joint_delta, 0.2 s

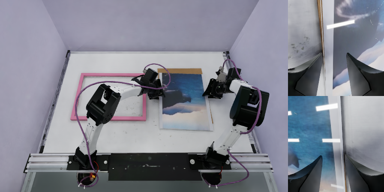R joints -19 109 67 -25 -27 -3, 388 -361 25, 47 32 -82, -9 -91 -40, 38. L joints -39 125 88 -14 11 -49, 379 -77 27, 35 -54 -77, -1 -82 57, 40. Camera -156 28 934, 51 0 -86, 0 -100 0

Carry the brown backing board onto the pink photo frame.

R463541509434352496495 L477536554485474498499
